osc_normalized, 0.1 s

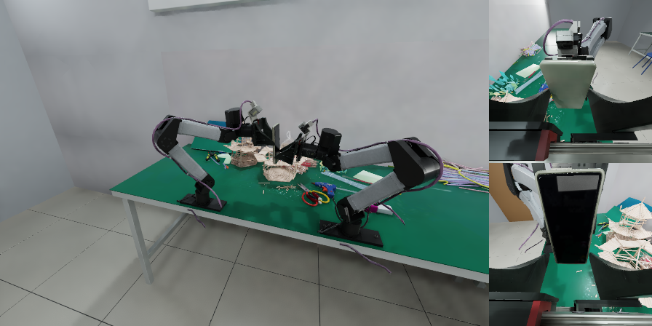R 135 -12 243, 7 99 9, 100 -7 -3, 87. L 141 17 296, -8 -99 8, -100 8 1, 78. Camera -706 -138 563, 86 30 -40, 33 -95 0

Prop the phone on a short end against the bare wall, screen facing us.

[0.001, 0.017, 0.001, -0.003, 0.003, 0.004, -1.00, -0.001, 0.005, -0.008, 0.009, 0.011, 0.000, 0.14]
